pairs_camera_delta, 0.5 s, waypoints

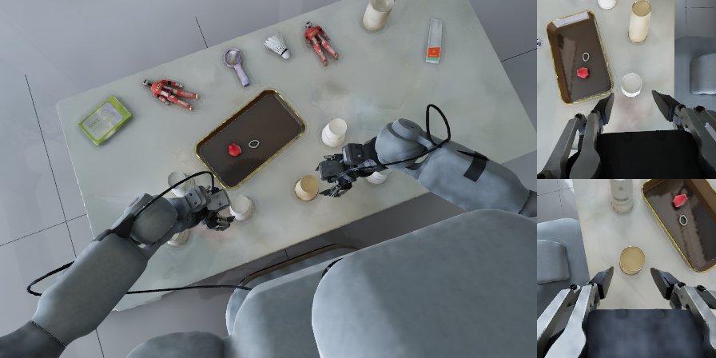R 140 7 1061, -42 25 87, -15 -97 20, 66. L -109 72 1021, 37 -1 93, 47 86 -18, 65. Camera 1156, 0 -20 -98

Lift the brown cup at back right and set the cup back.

R: position x=-16 y=+6 z=+20 rotation rx=+0.0 ry=+0.5 rz=-0.1 grip=-1 | L: position x=+0 y=+0 z=+0 grip=+1
